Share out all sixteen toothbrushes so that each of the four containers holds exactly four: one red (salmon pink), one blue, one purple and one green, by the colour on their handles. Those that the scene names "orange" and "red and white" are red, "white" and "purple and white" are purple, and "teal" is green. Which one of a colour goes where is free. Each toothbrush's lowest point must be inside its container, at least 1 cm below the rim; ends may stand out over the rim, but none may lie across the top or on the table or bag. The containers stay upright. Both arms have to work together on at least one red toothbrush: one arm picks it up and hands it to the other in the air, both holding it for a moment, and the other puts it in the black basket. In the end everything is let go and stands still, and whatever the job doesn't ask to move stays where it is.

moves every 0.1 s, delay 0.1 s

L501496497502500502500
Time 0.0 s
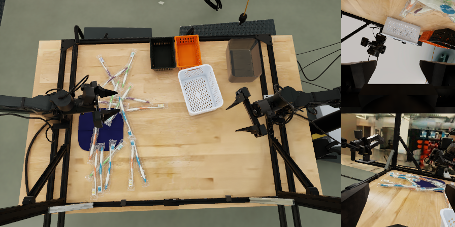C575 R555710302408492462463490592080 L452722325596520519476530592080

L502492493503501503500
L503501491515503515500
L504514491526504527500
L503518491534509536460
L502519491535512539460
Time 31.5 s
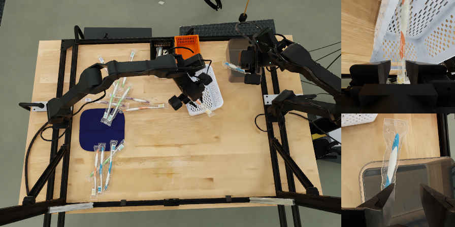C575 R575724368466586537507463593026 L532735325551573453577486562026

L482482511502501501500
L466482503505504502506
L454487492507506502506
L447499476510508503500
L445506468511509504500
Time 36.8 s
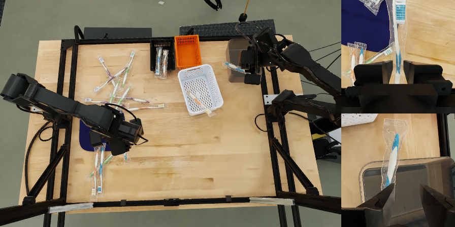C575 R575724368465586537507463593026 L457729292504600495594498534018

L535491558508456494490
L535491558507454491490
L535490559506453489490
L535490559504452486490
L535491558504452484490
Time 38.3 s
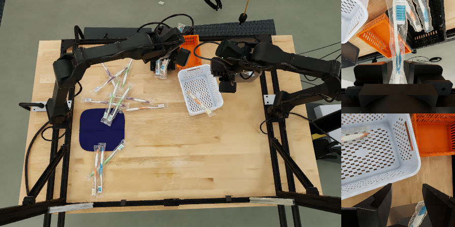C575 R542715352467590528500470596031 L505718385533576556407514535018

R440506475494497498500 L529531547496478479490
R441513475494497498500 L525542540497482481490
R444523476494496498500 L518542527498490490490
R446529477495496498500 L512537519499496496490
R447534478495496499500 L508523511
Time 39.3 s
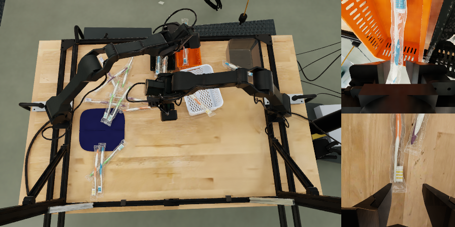C575 R491741329472595510488486598031 L516742404535570563408538509027

R487516496
R495504499
R499498500
hold
hold
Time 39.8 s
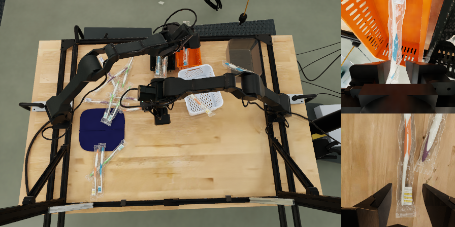C575 R486747327472596509488487598031 L516742404535569563408538509027

hold
R495508503 L492491494499500500500
R491518505 L484484488497500500500
R492519504 L468476486491500499500
R495516501 L455472488486500498500
R497510501 L448471492483499498500
R498506500 L446472493482499499500
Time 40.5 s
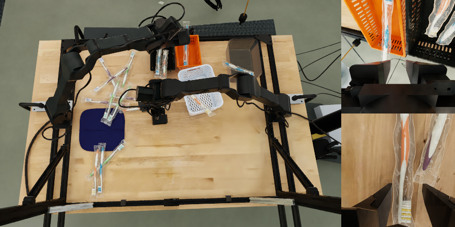C575 R483754329472596509488487598031 L500729398537578551409542502027

R499503500499500500469 L446474494483499499500
R499501500499500501469 L446474495484499499500
R500501499500500500481 L457480496490499500500
R500501500500500500483 L467484497495500500500
R500490499500499500483 L484493498
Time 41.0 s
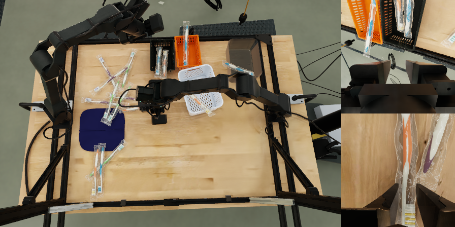C575 R483755329471595508488488599018 L478718395538586534410543490027

R501480499500499499483 L495497499
R501467499 L500501500
R501460499
R500474500
R500492500
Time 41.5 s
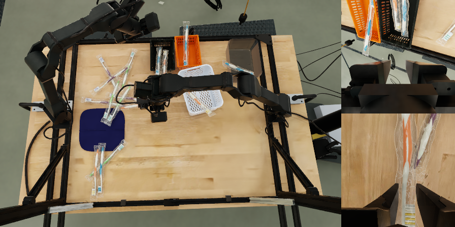C575 R483742329472596508488488599018 L476716395539586533411544491027

hold
hold
hold
hold
R505487504498505501490 L488506490501503502500
R511475508497510501490 L475514480502507504500
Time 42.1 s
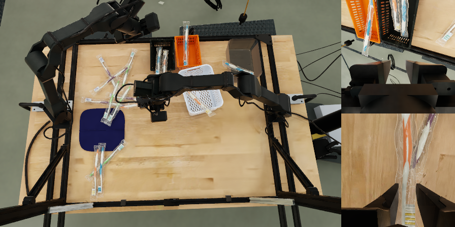C575 R484741329472596508488488599018 L475717394538586533410543491027

R528469519492526503490 L459524469505516509513
R543469529487539505490 L451528463507524512513
R550475534484548506490 L447530459508531515508
R550478533482551506490 L447530460509533516500
R547480531482551505490 L447529459508534515500
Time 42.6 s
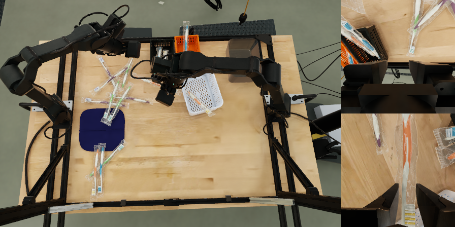C575 R500726342470595508545507589017 L453728377533590527407525528039

R545481530481552505490 L447529460507535515500
R543482529482551505490 L449530461506532513500
R542484528481552505490 L450532462505528511500
R542482528481552505490 L465529473503517507500
R542482528480551504490 L480524485501509503500
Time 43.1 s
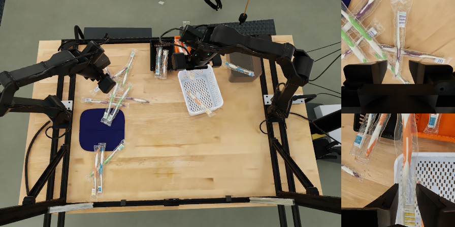C575 R522717357468595506594531514017 L429742357524595520433502574039

R543484527480551504490 L493512495
R544485528480551504490 L498504499
R547493527479551503490
R549502527479550503490
R548522521480548503490
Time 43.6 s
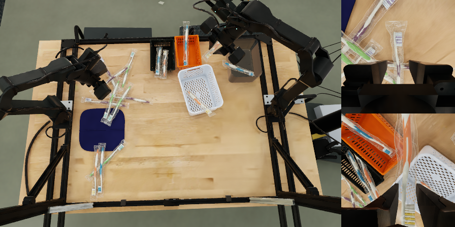C575 R544710372467594503564525427017 L426747354524595519436501577039

R545537516481546502490
R533542508485536501490
R523539503489526501490
R514528500494513501490
R509517500497505501490
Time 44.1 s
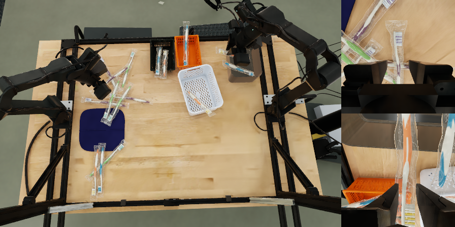C575 R561727378466594500506502400017 L426747354524595519436501577039

R503508500500501500514
R501504500500500500509
R500501500500500500507
hold
hold
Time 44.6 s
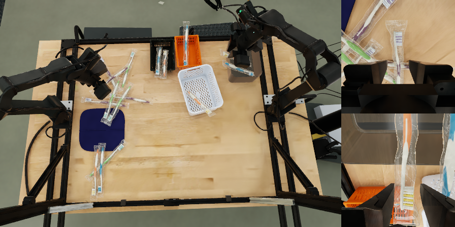C575 R562730379465594500504501400026 L426747354524595519436501577039

hold
hold
R507485497504501492500 L501509500
R514470495507503484500 L503517501500499500500
R517464490509504482500 L504519502
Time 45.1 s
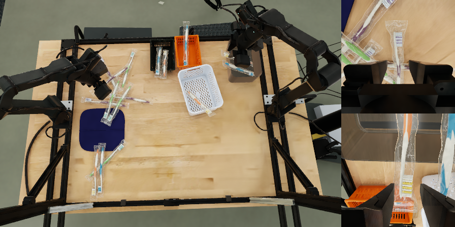C575 R564727378471596503504505400026 L427749355524595519436501577039

R516467486509504483500 L504515503
R509481491505502490500 L502510503
R503493498502501497500 L501506501
L500503500500500501461
L500502500500500501461
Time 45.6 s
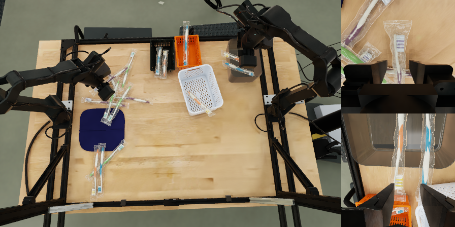C575 R569716375489599513501514401026 L428755355524595519436501577026

L501501500500500500474
L500501500500500500484
L500489500500500500484
L499479499500500500484
L500466500
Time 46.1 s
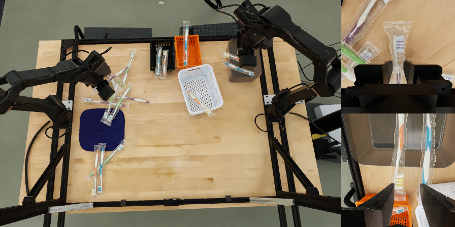C575 R569716375489598514501514401026 L428752356524595519436501577017

L500461500
L501474500
L500492499
hold
hold
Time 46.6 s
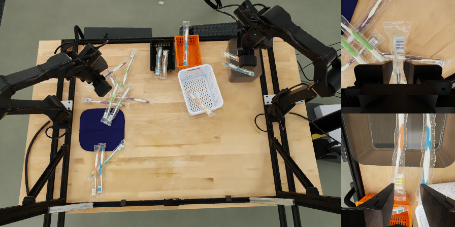C575 R569716375489598514501514401026 L428741355524595519436501577017

hold
L515493503
L529486506
L549480511499499499490
L559479513498497500490
L564478512487482499490
L563478512475468498490
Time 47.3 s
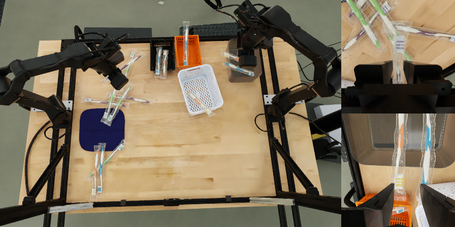C575 R569716375489598514501514401026 L448734361524596517432504573017

L560480511468459500490
L558483510467458502490
L555492510471461505490
L553500510473464507490
L537515507482476506490
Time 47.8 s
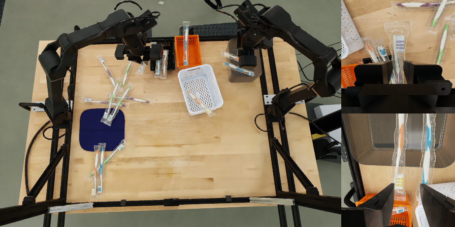C575 R569716375489598514501514401026 L477728367521596484403522506017

L521525504489485504490
L508524502495494502490
L504517501
L501509500500500500514
L500506500500500500509
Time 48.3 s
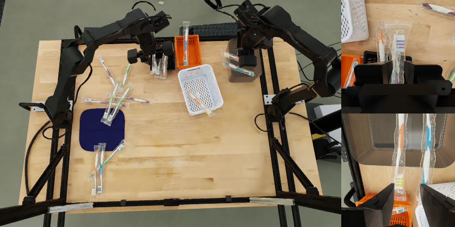C575 R569716375489598514501514401026 L484737369521594474403517484018

L500501500500500500508
hold
hold
hold
hold
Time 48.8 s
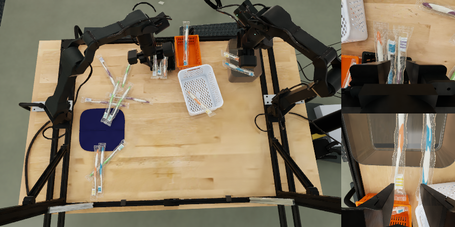C575 R569716375489598514501514401026 L484738368520594474403517484027

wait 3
L492492503503501500500
L484484506505503500500
L462495507518510502513
L444509507529516504513
L435524506535520507508
L437527506536520509500
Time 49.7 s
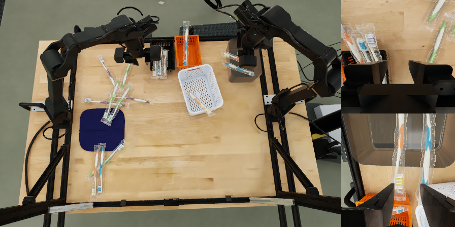C575 R569716375489598514501514401026 L464738370513599503401512509039

L454527505524513507500
L471524506513507504500
L488513504504502500500
L496505501
hold
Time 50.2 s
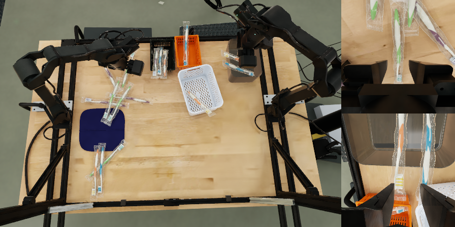C575 R569716375489598514501514401026 L450747372507597525403501525039

hold
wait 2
L500509502
L500518504
L501519505
L501516504
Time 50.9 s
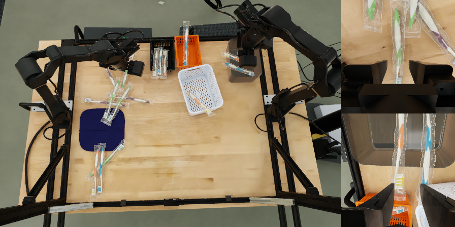C575 R569716375489598514501514401026 L451751372507597525403501524039

L500510502
L500507501
L500503501500500501461
L499503500500500501461
L500501500500500500474
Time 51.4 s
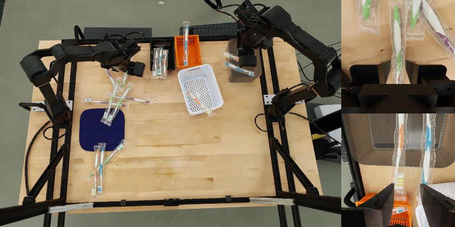C575 R569716375489598514501514401026 L451755373507597525403501524022

L500501500500500500484
L499490500500500500484
L499478500500500500484
L500466500
L499461500
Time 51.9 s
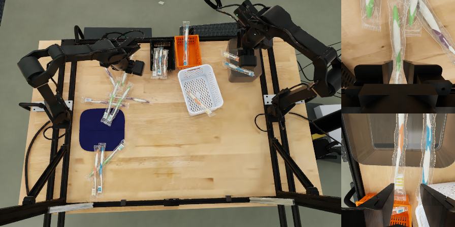C575 R569716375489598514501514401026 L451749373506597525403500524017

L499475500
L500492500
hold
hold
hold
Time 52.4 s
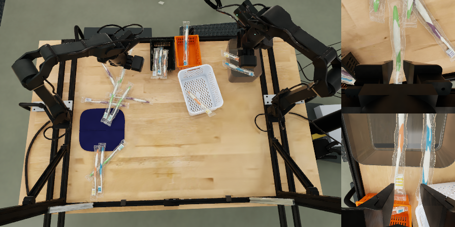C575 R569716375489598514501514401026 L451741373507597525403500524017

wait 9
L506487502
L511476504
L532469512
L549471517
L559474522505498498490
L561477523509495496490
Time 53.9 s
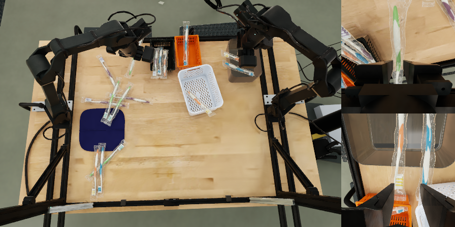C575 R569716375489598514501514401026 L465730380507596526403500524017

L563479524516491493490
L564479525521489490490
L564483525525489485490
L563487526527490480490
L553505522523492483490
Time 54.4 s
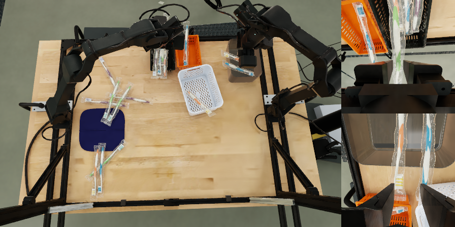C575 R569716375489598514501514401026 L496722393515580558401510511017

L543519517518493487490
L525533510509494495490
L512537505504495501490
L503528502500497503490
L501519501
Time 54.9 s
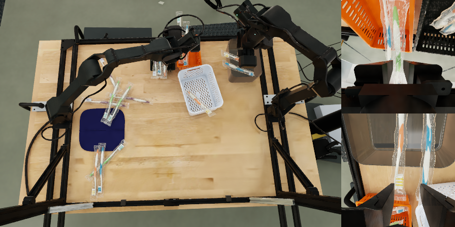C575 R569716375489598514501514401026 L511734399516564575402519505017

L501508500500499501514
L501503500500500500510
L500501500500500500508
hold
hold
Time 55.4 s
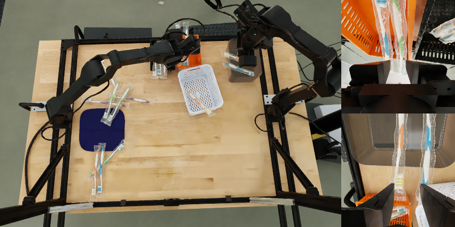C575 R569716375489598514501514401026 L511738400515564575402518504027

hold
hold
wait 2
L493494489498500501500
L487486478497501501500
L471485466493502504505
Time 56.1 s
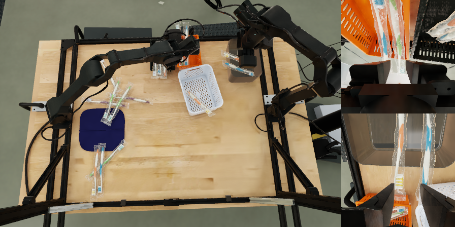C575 R569716375489598514501514401026 L509736397514565574402517504027

L458487461489503506505
L450491461486504507500
L448493462484505507500
L447496462483505508500
L447498462482506508500
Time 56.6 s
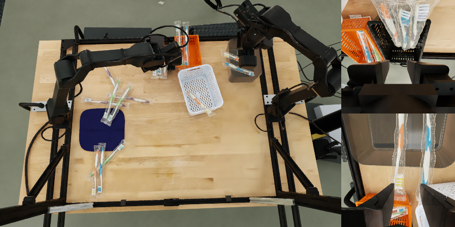C575 R569716375489598514501514401026 L489729377512581558401509507031

L447503462482506508500
L447505461481506507500
L447510462481506507500
L447513462481507507500
L448517463483507506500
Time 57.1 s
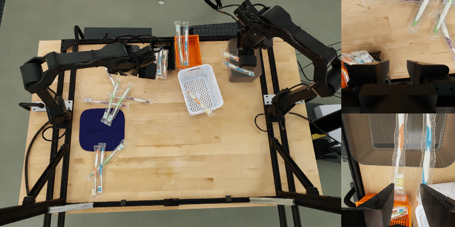C575 R569716375489598514501514401026 L463731357505596527401501515031

L449519463484506505500
L451521465485505504500
L453522466486504504500
L466521476492503502500
L479519485496502501500
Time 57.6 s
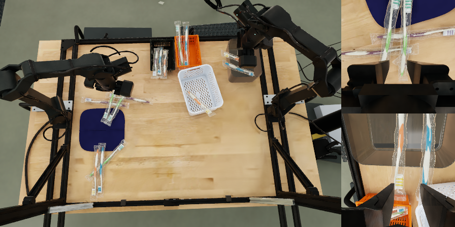C575 R569716375489598514501514401026 L437741338499600500403499523031

L492511494
L498504498
hold
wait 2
L501509500
L500518500
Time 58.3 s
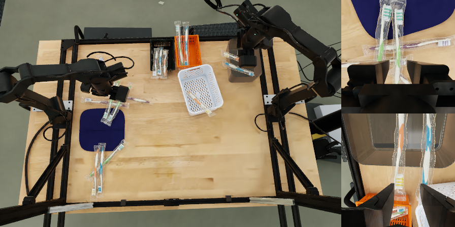C575 R569716375489598514501514401026 L436744337500600499403500524031

L500520500
L500517500
L500511500
L499507500
L500503500501499500469
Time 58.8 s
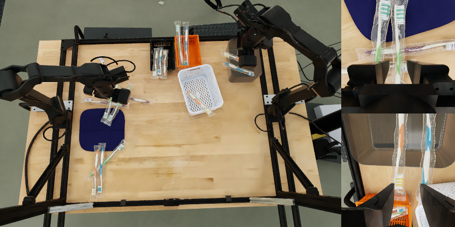C575 R569716375489598514501514401026 L436752337500600499403500524031

L499502499500499500469
L500501500500500500481
L499501500500500500484
L499490500500500500484
L499479499500500500484
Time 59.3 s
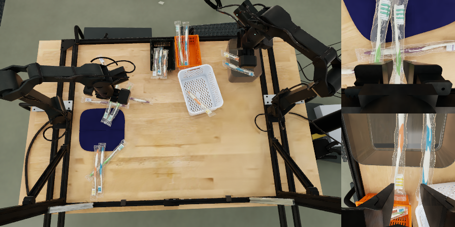C575 R569716375489598514501514401026 L436751337501600500403501524017

L500466500
L499461500
L500475500
L500491500
hold
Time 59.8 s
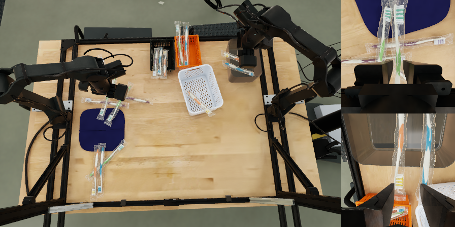C575 R569716375489598514501514401026 L435739336500600500403500524017

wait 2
L513494509499499499490
L526486519498497497490
L542481529493494493490
L551481534489491490490
L556481538486489487490
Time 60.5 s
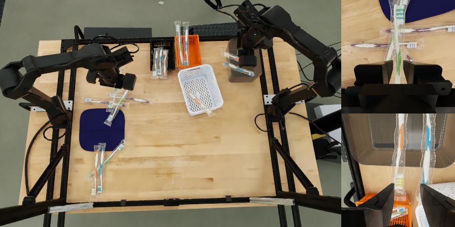C575 R569716375489598514501514401026 L447734346507600494402507517017

L556481538484488487490
L556482539483488487490
L556482538483489487490
L553492536484490489490
L549502533486492492490
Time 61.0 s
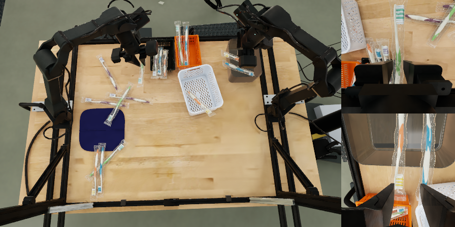C575 R569716375489598514501514401026 L474727366532591473405531492017

L533517522489494495490
L519525512492496496490
L508525504496498498490
L503519502
L501508500500500499514
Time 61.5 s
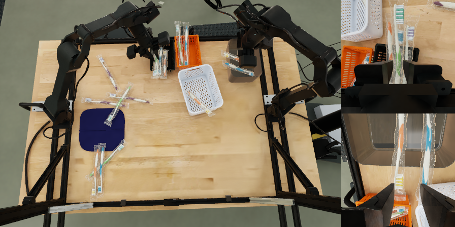C575 R569716375489598514501514401026 L486736375541584464409536479017

L500504500500500500510
L500501499500500500508
hold
hold
hold
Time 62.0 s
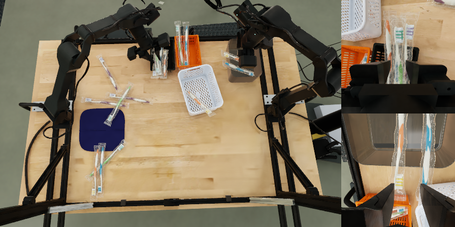C575 R569716375489598514501514401026 L486738374542583464409536479027

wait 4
L491494503500499501500
L482488506501499503500
L463492504504494509512
L447500500506491514512
L439509496508487517508
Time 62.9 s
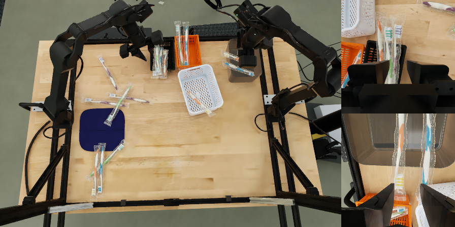C575 R569716375489598514501514401026 L473735375534589470407527474037

L437513494510486519500
L437515493512485520500
L436516493513484519500
L439518493512486516500
L442519493511488514500
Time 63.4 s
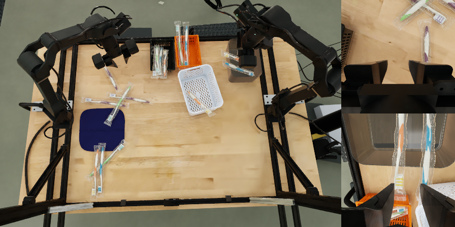C575 R569716375489598514501514401026 L441741369508599493411504454038

L459517496507493508500
L475517497503497504500
L490510498
L497504499
hold
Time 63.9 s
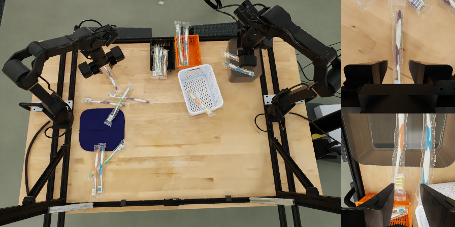C575 R569716375489598514501514401026 L429747367500600499414500448038

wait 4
L499509501
L500518502
L499521501
L500516500
L500510500
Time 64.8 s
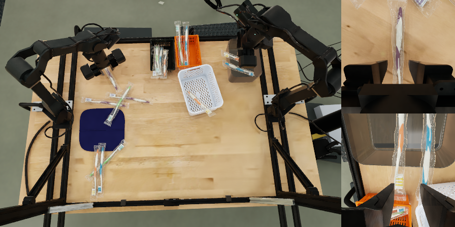C575 R569716375489598514501514401026 L429753368500600500414500448038

L501506501
L500503500500500500462
L499502499500500500462
L500501500500500500475
L500501499500500500484
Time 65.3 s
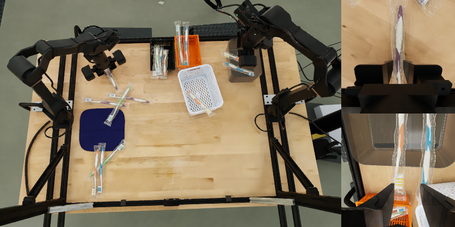C575 R569716375489598514501514401026 L429755368500600500414500448017

L500490499500500500484
L499479499500500500484
L500466500
L500461500
L500475500
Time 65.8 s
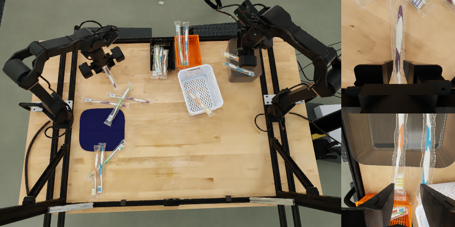C575 R569716375489598514501514401026 L429746368500600500414500449017

L500492500
hold
hold
hold
L512490503501501499490
L525480506502502498490
